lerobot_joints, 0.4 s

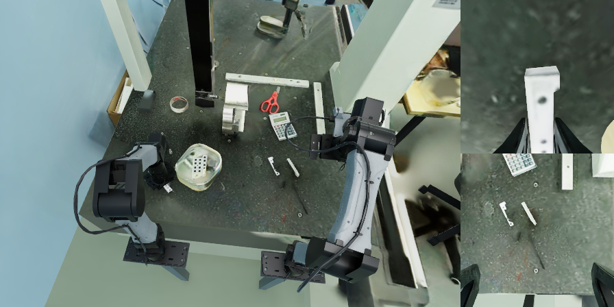R joints -13 77 97 -83 -7 -12, 278 -274 305, 46 2 -89, 1 -100 -2, 98. L joints 7 93 47 -45 0 -41, 243 259 14, -1 -1 -100, 74 -67 0, 24. Camera -147 -13 932, 52 3 -85, 10 -99 2
{"right_j1.pos": -12.8, "right_j2.pos": 77.5, "right_j3.pos": 96.9, "right_j4.pos": -83.2, "right_j5.pos": -6.9, "right_j6.pos": -11.9, "right_grip.pos": 100, "left_j1.pos": 7.5, "left_j2.pos": 92.6, "left_j3.pos": 47.2, "left_j4.pos": -45.3, "left_j5.pos": 0.3, "left_j6.pos": -40.7, "left_grip.pos": 25}

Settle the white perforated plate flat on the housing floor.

{"right_j1.pos": -12.8, "right_j2.pos": 77.5, "right_j3.pos": 96.9, "right_j4.pos": -83.2, "right_j5.pos": -6.9, "right_j6.pos": -11.9, "right_grip.pos": 100, "left_j1.pos": 5.3, "left_j2.pos": 72.5, "left_j3.pos": 45.4, "left_j4.pos": -46.5, "left_j5.pos": -0.3, "left_j6.pos": -40.1, "left_grip.pos": 24}
